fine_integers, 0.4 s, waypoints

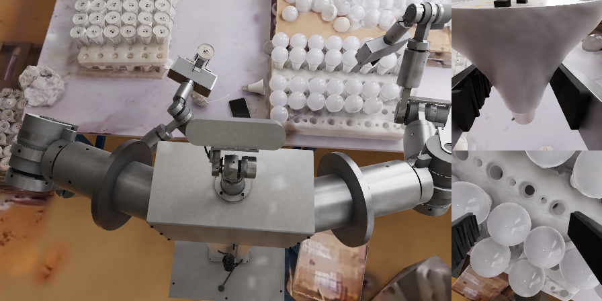R 548 -466 226, 6 12 -99, 49 -87 -7, 72. L 564 143 205, 92 -22 -32, -32 -90 -28, 42. Camera -249 4 1370, 35 2 -94, 6 -100 0
54845,-46597,22645,-29430,-7664,-1283,7241,56439,14257,20498,-24350,6756,-18028,4206

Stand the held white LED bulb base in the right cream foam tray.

53646,-33685,24152,-29268,-5051,-2085,7172,54046,2528,21389,-23225,12618,-18516,0
